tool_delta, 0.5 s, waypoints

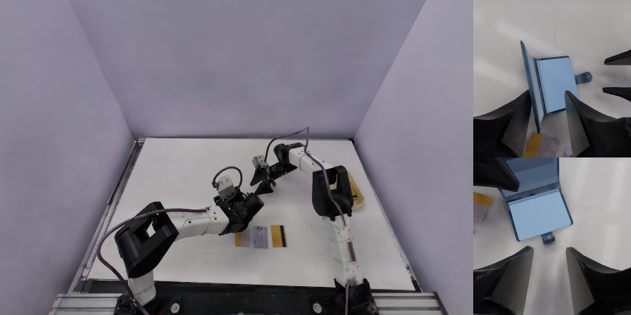R 65 799 538, -87 43 -25, -28 1 96, 42. L -26 781 460, -22 49 84, 89 -25 37, 46. Camera 857, -1 75 66, 100 1 0

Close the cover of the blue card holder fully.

R495498502501499502499 L497490499510503496499
